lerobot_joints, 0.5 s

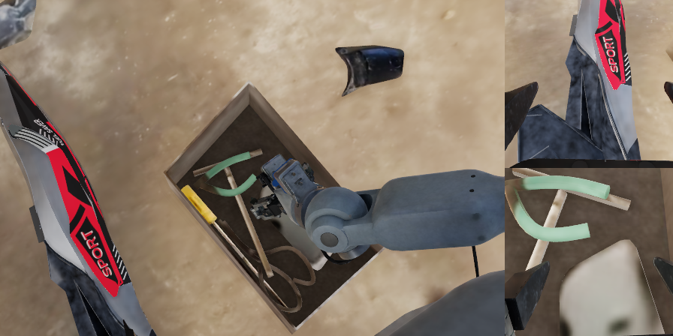R joints -48 48 -39 93 71 -15 45, 396 -177 52, 53 2 -85, 12 -99 5, 90. L joints 114 -72 -29 -122 -12 14 -3, 306 217 225, 81 -11 -58, -14 -99 0, 101. Camera 126 42 1219, 26 -17 -95, -55 -84 0
{"right_j1.pos": -47.6, "right_j2.pos": 48.0, "right_j3.pos": -38.6, "right_j4.pos": 93.1, "right_j5.pos": 70.6, "right_j6.pos": -14.8, "right_j7.pos": 44.8, "right_grip.pos": 89, "left_j1.pos": 114.0, "left_j2.pos": -72.5, "left_j3.pos": -29.4, "left_j4.pos": -122.5, "left_j5.pos": -12.1, "left_j6.pos": 14.2, "left_j7.pos": -2.8, "left_grip.pos": 100}

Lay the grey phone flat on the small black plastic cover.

{"right_j1.pos": -46.7, "right_j2.pos": 49.5, "right_j3.pos": -40.2, "right_j4.pos": 86.8, "right_j5.pos": 69.1, "right_j6.pos": -14.5, "right_j7.pos": 39.0, "right_grip.pos": 100, "left_j1.pos": 114.0, "left_j2.pos": -72.5, "left_j3.pos": -29.4, "left_j4.pos": -122.5, "left_j5.pos": -12.1, "left_j6.pos": 14.2, "left_j7.pos": -2.8, "left_grip.pos": 100}
